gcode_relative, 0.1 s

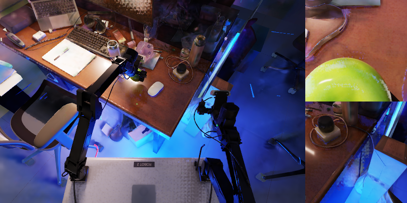R 302 -321 170, 90 -1 -44, -2 -100 0, 86. L 534 58 73, 43 -20 -88, -43 -90 0, 79. Camera -111 -26 872, 50 -2 -87, 0 -100 2

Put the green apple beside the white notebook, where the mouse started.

T1 G91 G1 X0.0 Y0.0 Z0.0 A0.0 B0.0 C0.0 S85.8
T2 G91 G1 X0.5 Y-0.2 Z-0.1 A0.0 B0.0 C0.0 S63.7
